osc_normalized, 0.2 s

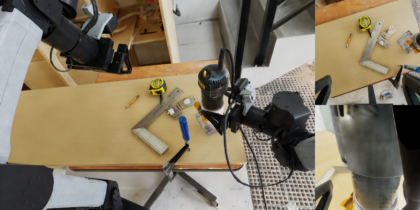R 357 114 134, 29 95 -6, 96 -29 -2, 98. L 272 358 305, 44 -1 -90, 3 -100 3, 98. Camera -14 43 617, 51 38 -77, 38 -90 -19

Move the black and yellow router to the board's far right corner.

[0.015, 0.032, -0.004, 0.008, -0.004, -0.008, -1.00, 0.000, 0.000, 0.000, 0.000, 0.000, 0.000, -1.00]
